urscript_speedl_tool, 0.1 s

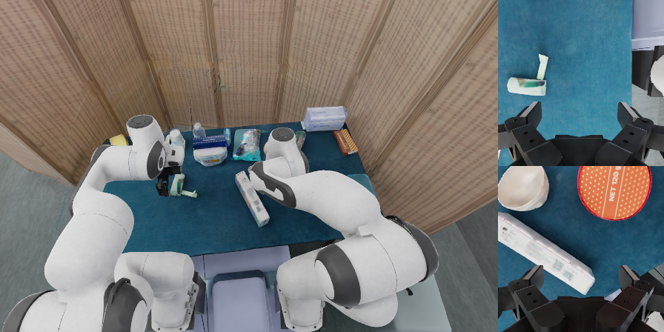R 109 955 519, 1 100 0, 88 0 -48, 85. L -293 870 475, 0 100 -5, 3 -5 -100, 85. Camera 1172, 1 84 54, 100 -1 0

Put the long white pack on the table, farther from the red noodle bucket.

speedl(in_tool([-0.013, -0.067, 0.076, 0.00, 0.00, -0.74]), a=5) # right
rq_move(0) # right
speedl(in_tool([0.000, 0.000, 0.000, 0.00, 0.00, 0.00]), a=5) # left
rq_move(0) # left
